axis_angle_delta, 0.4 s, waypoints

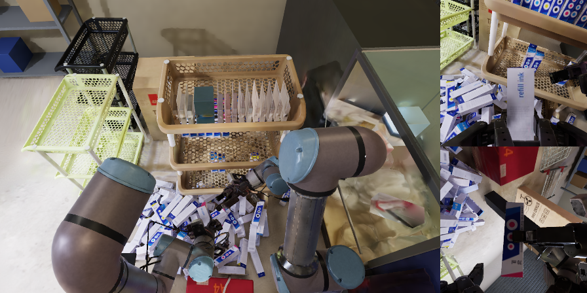R 273 -4 15, -39 82 -42, -73 0 68, 88. L 216 38 -33, 71 -1 -71, 23 -94 24, 38. Camera -114 -22 1028, 56 0 -83, -1 -100 -1

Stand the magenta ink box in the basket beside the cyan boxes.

right position: -1.8 4.4 -2.2; rotation: 0.07 0.93 -0.35 2.1; gripper: 6.2
left position: 0.0 0.0 0.0; gripper: 0.0
